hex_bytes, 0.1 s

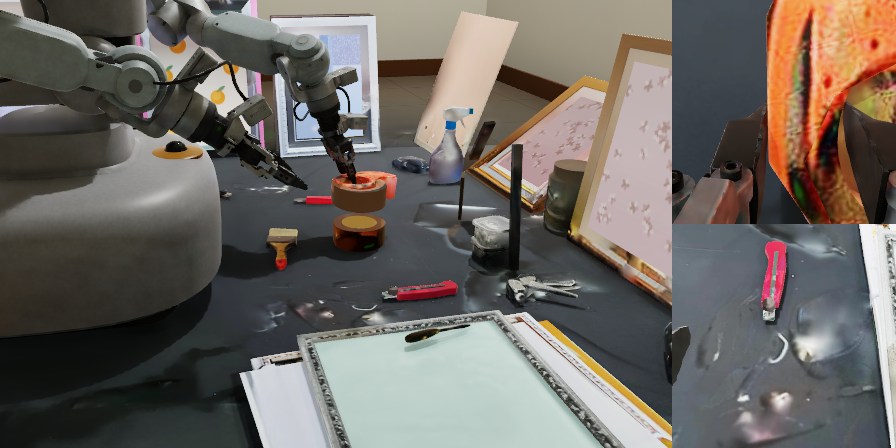R -62 331 1002, 77 59 25, 31 -1 -95, 92. L 32 469 1410, 31 94 15, 43 0 -90, 31. Camera 600, 0 38 93, 100 0 0

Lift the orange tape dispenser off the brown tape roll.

8008008008008008000007FA8027FC800800800FFF
